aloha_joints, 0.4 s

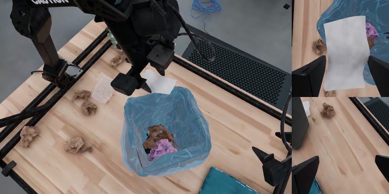R joints -49 47 46 -48 -16 -17, 153 -271 194, 30 60 -74, 89 -45 0, 79. L joints 16 104 122 -82 5 14, 90 61 292, 3 -43 -90, -100 -1 -2, 55. Camera -110 -60 710, 33 25 -91, 57 -82 -1
[0.287, 1.809, 2.132, -1.428, 0.092, 0.246, 0.68, -0.853, 0.823, 0.798, -0.839, -0.277, -0.297, 0.99]

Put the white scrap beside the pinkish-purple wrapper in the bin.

[0.169, 1.879, 2.242, -1.392, 0.055, 0.187, 0.66, -0.853, 0.823, 0.798, -0.839, -0.277, -0.297, 1.00]
